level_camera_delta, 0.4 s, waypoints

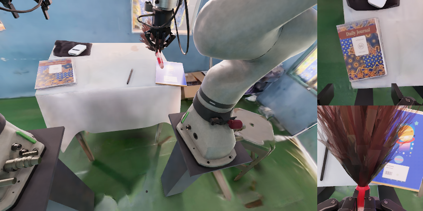R 32 294 598, 0 100 0, 99 0 17, 11. L -423 203 559, 0 100 1, 97 0 24, 88. Camera 445, 9 73 68, 99 -12 0

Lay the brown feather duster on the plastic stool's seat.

R652503531501504499489 L500500500500500500500
